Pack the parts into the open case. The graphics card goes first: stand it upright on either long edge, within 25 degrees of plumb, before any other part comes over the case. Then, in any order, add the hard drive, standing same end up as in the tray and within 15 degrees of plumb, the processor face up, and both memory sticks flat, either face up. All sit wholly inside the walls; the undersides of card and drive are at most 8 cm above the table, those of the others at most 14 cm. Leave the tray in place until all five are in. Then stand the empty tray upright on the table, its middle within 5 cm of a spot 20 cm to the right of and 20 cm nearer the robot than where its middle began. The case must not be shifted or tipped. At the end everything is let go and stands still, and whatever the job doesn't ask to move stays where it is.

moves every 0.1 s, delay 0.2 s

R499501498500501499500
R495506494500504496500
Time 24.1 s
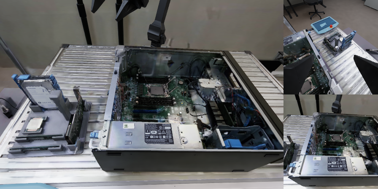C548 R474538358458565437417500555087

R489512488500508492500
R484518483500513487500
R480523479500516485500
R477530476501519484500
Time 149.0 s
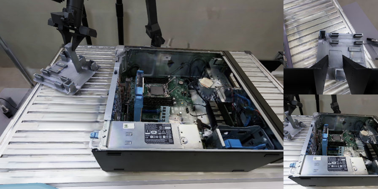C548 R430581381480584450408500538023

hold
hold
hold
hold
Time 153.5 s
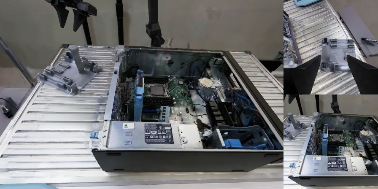C548 R432562386478584450409500541056

hold
hold
hold
hold
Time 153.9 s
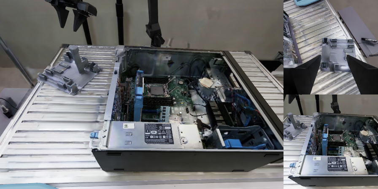C548 R432562386478584450409500541056

hold
hold
hold
hold
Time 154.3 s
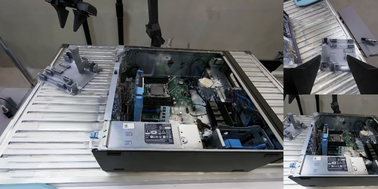C548 R432562386478584450409500541056

hold
hold
hold
hold
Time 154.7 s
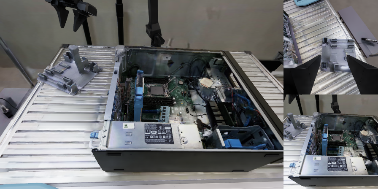C548 R432562386478584450409500541056

done
